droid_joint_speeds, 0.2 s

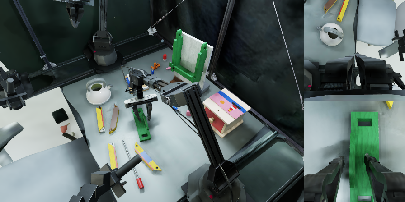R joints 1 43 -22 9 97 18, -46 -54 27, -15 -49 -86, -95 30 -1, 32. L joints -39 -39 10 -3 90 -48, -146 309 368, -35 -35 -87, -92 -5 39, 0. Camera -311 -529 794, 35 55 -76, 84 -55 -1

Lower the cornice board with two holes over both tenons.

[0.00, 0.01, -0.01, 0.00, 0.00, 0.00, 0.48, 0.00, -0.01, 0.00, 0.00, 0.00, 0.00, 1.00]
